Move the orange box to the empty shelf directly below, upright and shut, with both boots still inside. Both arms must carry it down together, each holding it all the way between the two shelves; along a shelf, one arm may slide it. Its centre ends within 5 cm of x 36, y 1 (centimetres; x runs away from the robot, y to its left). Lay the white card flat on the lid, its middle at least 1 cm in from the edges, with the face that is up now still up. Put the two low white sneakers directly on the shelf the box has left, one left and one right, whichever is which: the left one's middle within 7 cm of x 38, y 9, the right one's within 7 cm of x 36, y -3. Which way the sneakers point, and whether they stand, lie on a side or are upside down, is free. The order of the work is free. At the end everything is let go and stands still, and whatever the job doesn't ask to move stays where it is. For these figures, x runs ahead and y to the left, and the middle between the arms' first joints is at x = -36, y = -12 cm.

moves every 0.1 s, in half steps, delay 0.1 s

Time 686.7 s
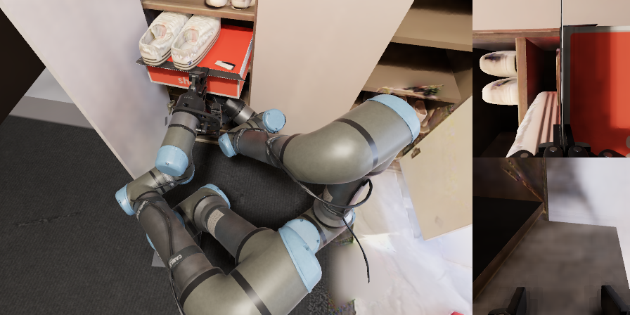C560 R463665420421456543452499412074 L474636398525495597502600504004

R499494506500500500508 L497506492467504509540
R500496502 L504504502451506514540
R500494502 L510504503445506515540
R500496502 L521508512439504517540
R500496502 L526514518437498517540
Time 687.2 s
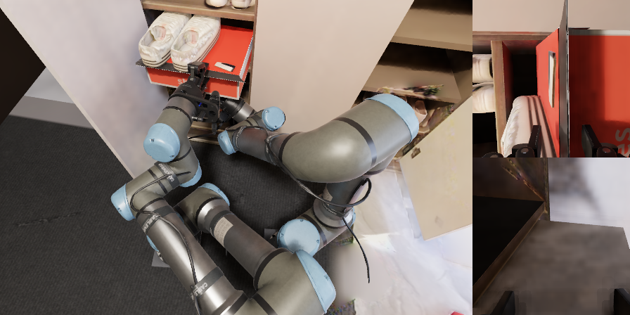C560 R463664421421456543452499412087 L474637397526525593493597476047

R500496500 L531520529431494518534
L533522531427490518522
L525526538427492518510
L515530539431494516500
L507528530451498510500
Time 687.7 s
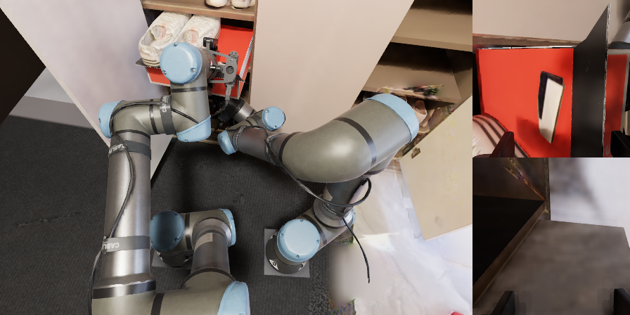C560 R463664421421456543452499412087 L480641404515572567484569429088

L506526518470500507500
R500498500 L502522504488500501500
R500498500 L502514502
R500492500502500500500 L500504500
R500488500 L500498500
